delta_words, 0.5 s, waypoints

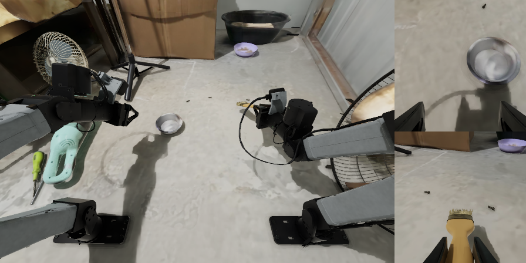R 229 415 465, -26 23 94, 96 1 27, 22. L -242 372 401, 28 67 69, 92 1 -38, 62. Camera 545, -1 77 64, 100 1 0

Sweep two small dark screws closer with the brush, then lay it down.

R left 5 down 6 near 18 tipaway 3 ccw 4 close 22 L right 0 open 1
